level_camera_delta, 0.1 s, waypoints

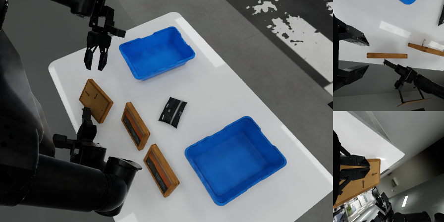R -356 885 518, -22 16 96, 50 -83 25, 6. L -320 799 665, -25 69 -68, -56 -67 -48, 55. Camera 934, -1 87 50, 100 1 0

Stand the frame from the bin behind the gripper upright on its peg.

R500499500500500500494 L493516486500500500501
